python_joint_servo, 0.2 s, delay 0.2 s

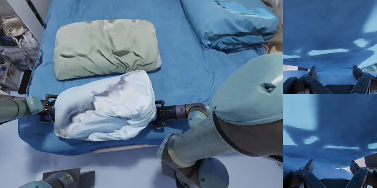R joints 48 -83 157 -120 -42 -145, 303 -128 26, 15 86 -48, -99 14 -6, 86. L joints 104 -67 131 -129 -145 124, 372 311 32, -3 -86 -52, 100 -6 5, 87. Camera 84 -18 759, 43 -12 -89, -12 -99 7
right.servo_j([0.844, -1.456, 2.737, -2.102, -0.730, -2.531])
right.gripper.move(0.086)
left.servo_j([1.821, -1.165, 2.279, -2.244, -2.536, 2.162])
left.gripper.move(0.087)

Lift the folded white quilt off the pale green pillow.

right.servo_j([0.770, -1.459, 2.708, -2.016, -0.782, -2.608])
left.servo_j([1.874, -1.154, 2.228, -2.136, -2.511, 2.243])
left.gripper.move(0.086)
